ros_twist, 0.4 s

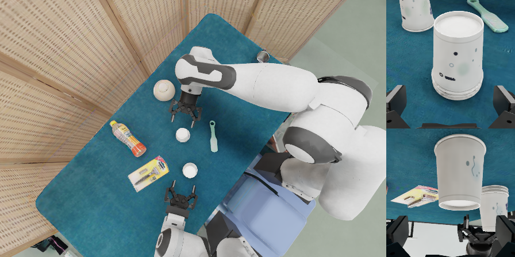R 574 -55 114, -33 77 -55, -91 -42 -3, 85. L 381 153 57, 38 -76 -53, -90 -44 -2, 85. Camera 440 24 938, 10 -11 -99, -75 -66 0

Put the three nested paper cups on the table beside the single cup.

right_twist: {linear: {x: -0.001, y: 0.001, z: -0.002}, angular: {x: 0.00, y: 0.00, z: 0.00}}
right_gripper: {position: 0.085}
left_twist: {linear: {x: 0.001, y: -0.002, z: -0.002}, angular: {x: 0.00, y: 0.00, z: 0.00}}
left_gripper: {position: 0.085}
